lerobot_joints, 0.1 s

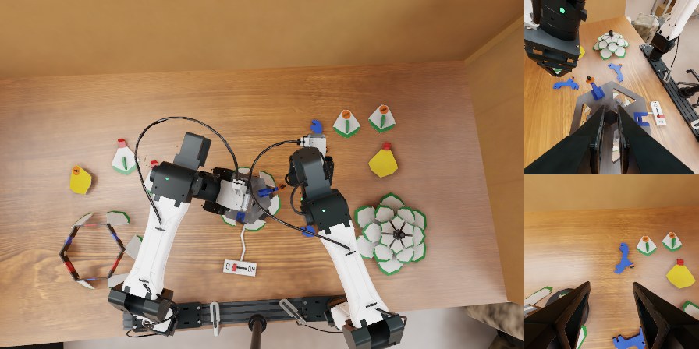R joints 17 97 85 -45 13 16, 422 -161 207, 59 -6 -80, -7 -100 2, 56. L joints -20 114 116 -88 49 86, 323 0 254, -20 -72 -66, -96 28 -2, 16. Camera 271 -28 1115, 12 -2 -99, -4 -100 1
{"right_j1.pos": 17.1, "right_j2.pos": 96.7, "right_j3.pos": 84.7, "right_j4.pos": -45.0, "right_j5.pos": 12.7, "right_j6.pos": 16.3, "right_grip.pos": 58, "left_j1.pos": -20.4, "left_j2.pos": 114.5, "left_j3.pos": 116.3, "left_j4.pos": -87.7, "left_j5.pos": 49.3, "left_j6.pos": 86.1, "left_grip.pos": 16}

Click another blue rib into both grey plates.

{"right_j1.pos": 15.0, "right_j2.pos": 107.6, "right_j3.pos": 89.3, "right_j4.pos": -45.2, "right_j5.pos": 17.8, "right_j6.pos": 22.0, "right_grip.pos": 58, "left_j1.pos": -19.8, "left_j2.pos": 116.5, "left_j3.pos": 117.9, "left_j4.pos": -87.9, "left_j5.pos": 51.6, "left_j6.pos": 86.0, "left_grip.pos": 0}
